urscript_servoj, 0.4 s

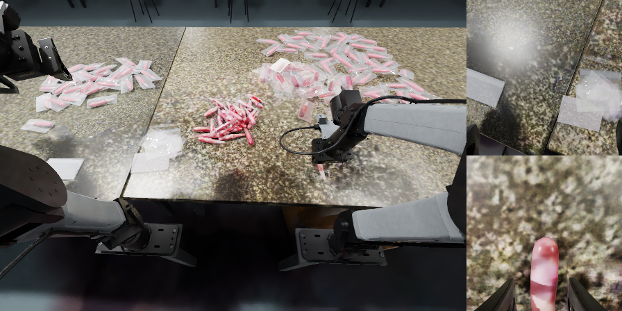R joints 1 79 39 -38 -1 -4, 248 -255 26, 21 2 -98, 9 -100 0, 37. L joints 36 76 99 -84 6 11, 233 406 314, 46 19 -87, 39 -92 1, 98. Camera -90 0 548, 55 3 -83, 4 -100 -2
servoj([0.0147, 1.3873, 0.6827, -0.6564, -0.0097, -0.0707]) # right
rq_move(158) # right
servoj([0.6267, 1.3277, 1.7357, -1.4740, 0.1133, 0.1891]) # left
rq_move(0) # left

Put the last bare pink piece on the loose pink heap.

servoj([0.0059, 1.4027, 0.6418, -0.6251, -0.0088, -0.0724]) # right
rq_move(157) # right
